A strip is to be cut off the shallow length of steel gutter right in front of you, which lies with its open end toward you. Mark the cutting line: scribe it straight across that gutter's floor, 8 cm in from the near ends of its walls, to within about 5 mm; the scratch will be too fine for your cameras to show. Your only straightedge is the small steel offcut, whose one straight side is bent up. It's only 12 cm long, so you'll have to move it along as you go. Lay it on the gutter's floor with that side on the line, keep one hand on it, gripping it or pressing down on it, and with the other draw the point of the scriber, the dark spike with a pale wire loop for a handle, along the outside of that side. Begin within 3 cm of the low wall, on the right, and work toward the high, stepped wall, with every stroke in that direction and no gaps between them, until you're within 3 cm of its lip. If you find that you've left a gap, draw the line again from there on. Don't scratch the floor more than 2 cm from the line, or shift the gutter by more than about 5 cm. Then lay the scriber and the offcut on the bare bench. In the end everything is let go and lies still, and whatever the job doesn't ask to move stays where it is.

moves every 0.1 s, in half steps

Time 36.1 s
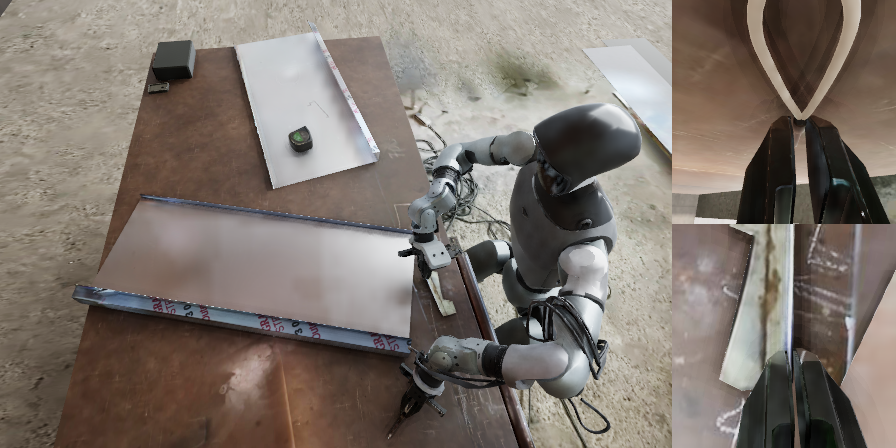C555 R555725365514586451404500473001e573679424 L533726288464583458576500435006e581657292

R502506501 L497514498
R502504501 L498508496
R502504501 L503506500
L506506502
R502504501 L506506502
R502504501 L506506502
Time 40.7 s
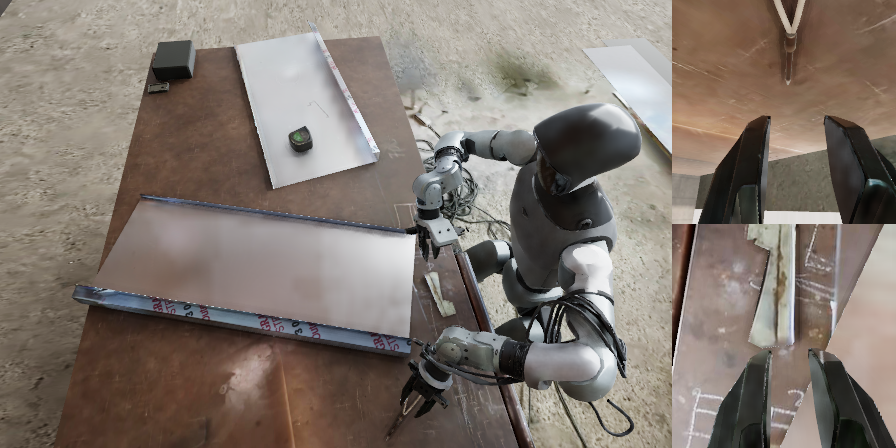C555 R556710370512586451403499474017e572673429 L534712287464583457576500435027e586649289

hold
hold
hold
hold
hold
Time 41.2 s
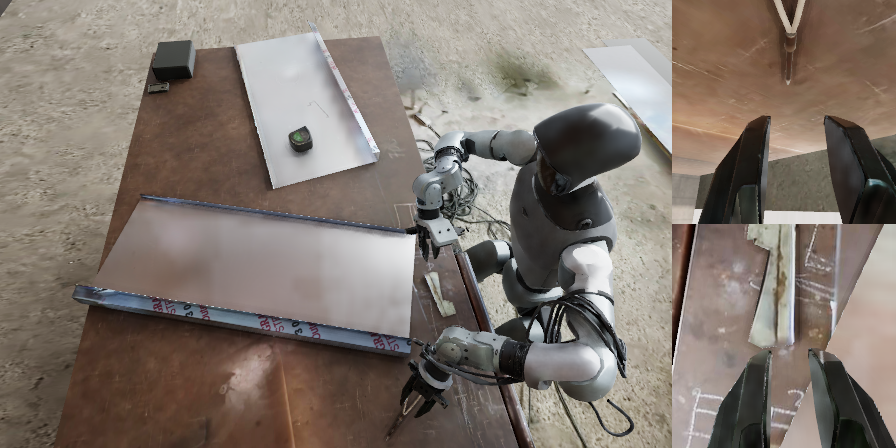C555 R556710370512586451403499474017e572673429 L534712287464583457576500435027e586649289

hold
hold
hold
hold
hold
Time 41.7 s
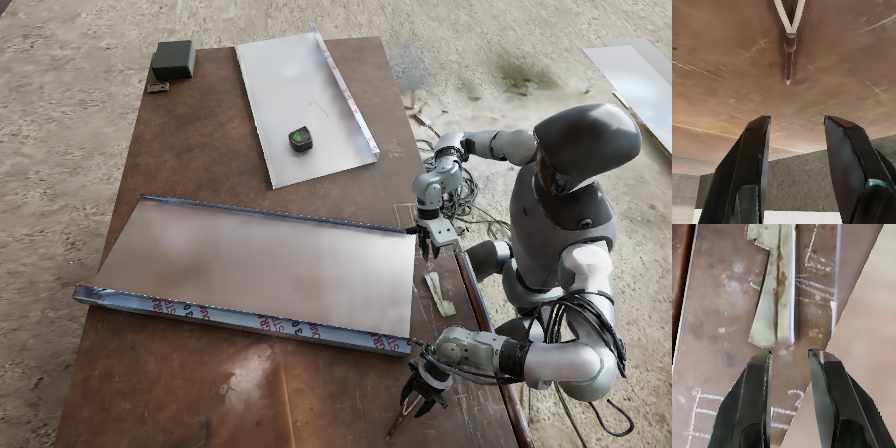C555 R556710370512586451403499474017e572673429 L534712287464583457576500435027e586649289

done
